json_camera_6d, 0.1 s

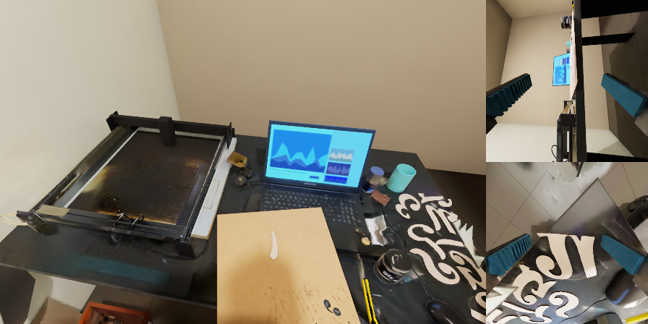R 677 396 557, -1 74 67, -80 39 -45, 92. L -88 459 498, 69 -55 47, 2 67 75, 92. Base. Camera 687, 1 -75 -66
{"right": {"position": [0.677, 0.396, 0.557], "rotation": [0.599, 0.541, -0.591, -0.801, 0.395, -0.450], "gripper": 0.092}, "left": {"position": [-0.088, 0.459, 0.498], "rotation": [0.721, 0.508, -0.471, 0.019, 0.665, 0.746], "gripper": 0.092}, "base": [0.000, 0.000, 0.000]}

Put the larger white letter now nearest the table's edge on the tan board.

{"right": {"position": [0.678, 0.398, 0.558], "rotation": [0.600, 0.538, -0.592, -0.800, 0.395, -0.452], "gripper": 0.092}, "left": {"position": [-0.088, 0.459, 0.498], "rotation": [0.722, 0.507, -0.471, 0.020, 0.665, 0.747], "gripper": 0.092}, "base": [0.000, 0.000, 0.001]}
